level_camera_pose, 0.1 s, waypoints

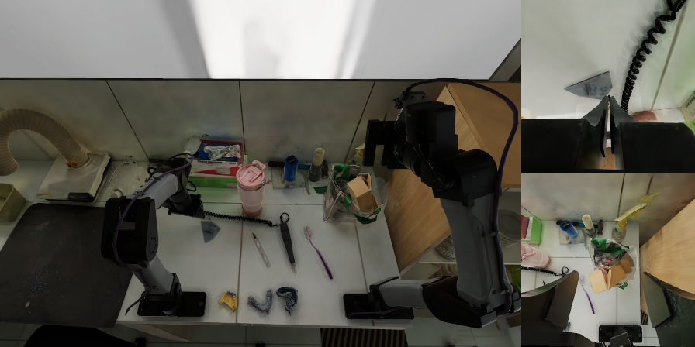R 294 533 431, 2 55 83, 100 -1 -2, 87. L -219 908 442, 4 100 3, 19 -4 98, 3. Camera 956, -1 82 57, 100 1 0
R573633358502555583600499498087 L445727360504600503519496598003

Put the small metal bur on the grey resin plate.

L446734359505600501521498598000
